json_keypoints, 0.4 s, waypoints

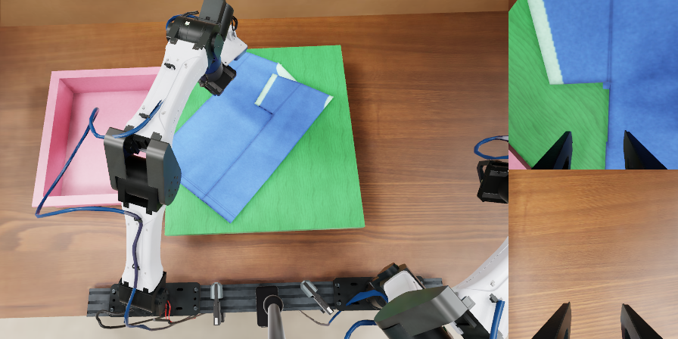R 224 -432 212, 63 -9 -77, -14 -99 0, 33. L 486 111 128, 26 3 -97, -62 -76 -19, 32. Camera 18 18 885, 31 0 -95, -3 -100 -1
{"right": {"points": [148.7, -421.2, 304.4, 228.0, -405.5, 211.9, 220.6, -458.0, 211.8]}, "left": {"points": [454.6, 107.8, 243.5, 469.3, 91.7, 122.7, 501.7, 131.2, 132.6]}}

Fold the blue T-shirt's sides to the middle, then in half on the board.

{"right": {"points": [148.5, -420.9, 304.2, 227.7, -405.8, 211.6, 220.4, -456.9, 211.5]}, "left": {"points": [454.6, 113.2, 232.5, 469.0, 94.5, 112.0, 502.5, 133.6, 121.3]}}
